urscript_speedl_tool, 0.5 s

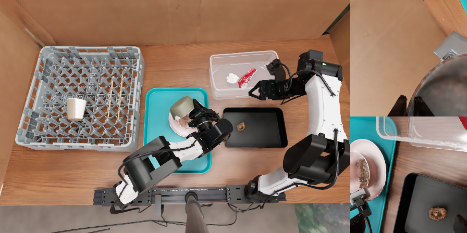R 294 702 329, -50 84 22, 87 46 20, 68. L 56 761 321, -34 14 93, -62 71 -33, 8. Camera 914, -3 95 32, 100 3 0

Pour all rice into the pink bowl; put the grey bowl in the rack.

speedl(in_tool([0.000, 0.000, 0.000, 0.00, 0.00, 0.00]), a=5) # right
rq_move(69) # right
speedl(in_tool([-0.104, -0.018, 0.044, -0.34, 0.13, -0.60]), a=5) # left
rq_move(255) # left
